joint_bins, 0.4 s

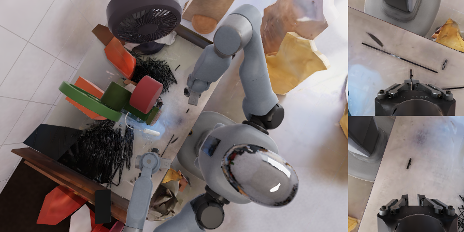R joints -109 -69 38 130 59 -11 -8, 270 -185 45, -1 10 -100, 95 32 3, 20. L joints 144 29 -89 -130 15 3 68, 273 196 44, 0 0 -100, -37 93 0, 3. Camera 272 3 1272, 2 -4 -100, -86 -51 0

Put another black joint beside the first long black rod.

133 130 110 114 78 152 113 48 131 165 127 120 140 114 128 0
